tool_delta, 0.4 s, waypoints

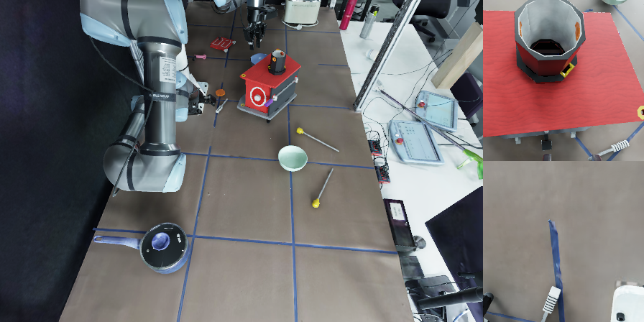R -175 938 1000, 28 85 44, -96 24 14, 87. L 72 704 1157, 3 97 -23, -70 -14 -70, 40. Camera 1024, 1 82 57, 100 -1 0

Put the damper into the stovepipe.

R500500500 L462511527497501470501
